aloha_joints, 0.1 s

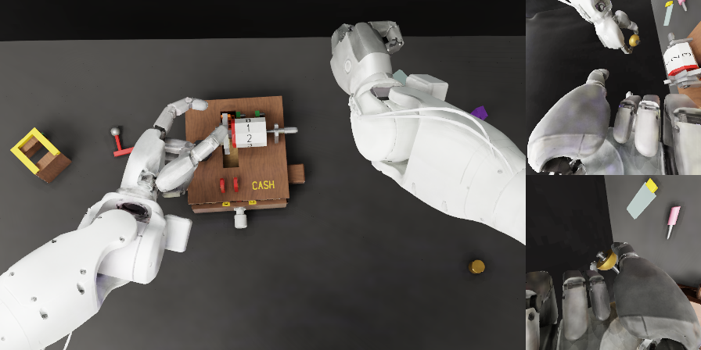R joints 97 -27 -37 65 -129 5 -24, 651 -220 155, 58 -49 -65, -80 -50 -34, 44, tips -53 -66 197, -49 -120 197, -23 -75 100, -5 -78 94, 15 -85 83. L joints 72 -43 -6 90 -10 -33 10, 532 37 209, 37 -92 -8, 74 35 -58, 60, tips -49 64 199, -49 136 199, -17 77 102, 2 78 96, 21 80 84. Camera 260 -6 1026, 23 -3 -97, -11 -99 0
[1.251, -0.744, -0.111, 1.578, -0.178, -0.570, 0.176, 0.62, -0.049, 0.064, 0.199, -0.049, 0.136, 0.199, -0.017, 0.077, 0.102, 0.002, 0.078, 0.096, 0.021, 0.080, 0.084, 1.688, -0.473, -0.637, 1.130, -2.246, 0.082, -0.426, 0.46, -0.053, -0.066, 0.197, -0.049, -0.120, 0.197, -0.023, -0.075, 0.100, -0.005, -0.078, 0.094, 0.015, -0.085, 0.083]

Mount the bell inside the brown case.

[1.238, -0.745, -0.109, 1.563, -0.218, -0.540, 0.261, 0.52, -0.047, 0.068, 0.199, -0.047, 0.131, 0.198, -0.017, 0.077, 0.102, 0.002, 0.078, 0.096, 0.021, 0.080, 0.084, 1.690, -0.474, -0.636, 1.129, -2.244, 0.083, -0.424, 0.00, -0.053, -0.066, 0.198, -0.049, -0.120, 0.197, -0.023, -0.075, 0.100, -0.005, -0.078, 0.094, 0.015, -0.085, 0.083]
